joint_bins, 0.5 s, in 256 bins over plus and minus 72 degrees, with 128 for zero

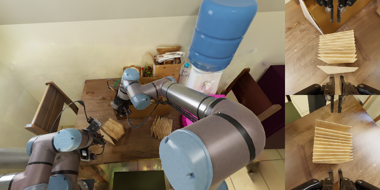R joints 113 -80 110 -121 -70 59, 385 98 143, -11 31 -94, 58 79 19, 11. L joints 5 -156 153 -96 -65 -224, 256 192 138, 43 -10 -90, -58 -79 -19, 12. Camera -92 -43 897, 64 0 -77, -3 -100 -2

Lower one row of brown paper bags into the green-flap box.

131 132 133 118 128 131 33 139 147 137 96 126 140 35
